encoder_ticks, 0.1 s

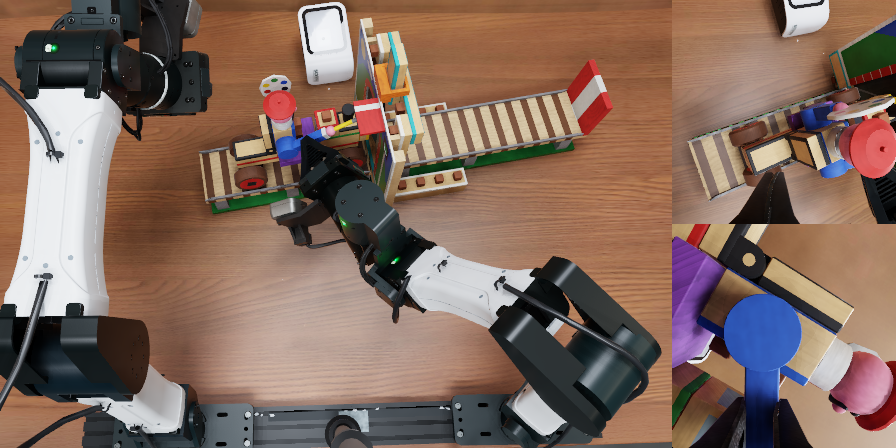R joints 45 100 43 44 19 -113, 380 50 189, 89 43 -18, -6 49 87, 13. L joints 0 101 107 -70 20 -1, 409 182 287, 41 -36 -84, -17 -93 32, 0. Camera 22 33 910, 31 -2 -95, -3 -100 1
2559,3184,2535,2546,2259,764,13,2045,3196,3270,1246,2274,2034,0

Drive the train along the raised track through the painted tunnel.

2552,3177,2531,2553,2241,759,6,2126,3155,3116,1328,2431,2003,0
